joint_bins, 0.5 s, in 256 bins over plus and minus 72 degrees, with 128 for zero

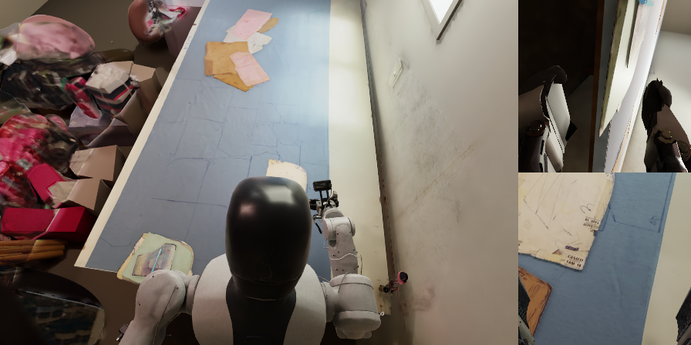R joints -89 -74 90 -127 -75 1 63, 462 -240 173, 83 12 -55, 17 -99 3, 120. L joints -21 70 86 -90 -34 -57 -5, 25 421 14, 93 16 -33, 32 6 94, 55. Camera -111 -5 1241, 54 3 -84, 4 -100 0

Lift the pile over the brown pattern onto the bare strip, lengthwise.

128 128 128 128 128 128 128 255 115 136 120 131 128 134 118 115
